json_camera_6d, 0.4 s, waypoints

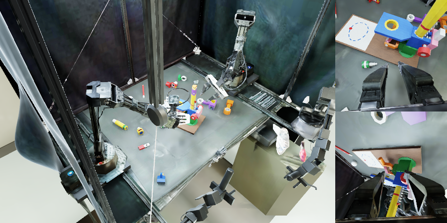R 203 -77 1346, -58 59 56, 55 79 -27, 39. L 44 35 1243, 16 -8 98, 99 1 -16, 21. Camera 1017, 0 -71 -71
{"right": {"position": [0.203, -0.077, 1.346], "rotation": [0.605, -0.156, 0.781, 0.551, 0.791, -0.268], "gripper": 0.039}, "left": {"position": [0.044, 0.035, 1.243], "rotation": [0.001, -0.997, -0.079, 0.986, 0.014, -0.164], "gripper": 0.021}}

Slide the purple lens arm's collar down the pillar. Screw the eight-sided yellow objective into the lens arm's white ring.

{"right": {"position": [0.220, -0.087, 1.377], "rotation": [0.891, 0.035, 0.452, 0.243, 0.806, -0.540], "gripper": 0.038}, "left": {"position": [-0.078, 0.085, 1.241], "rotation": [-0.277, -0.960, -0.033, 0.938, -0.278, 0.207], "gripper": 0.021}}
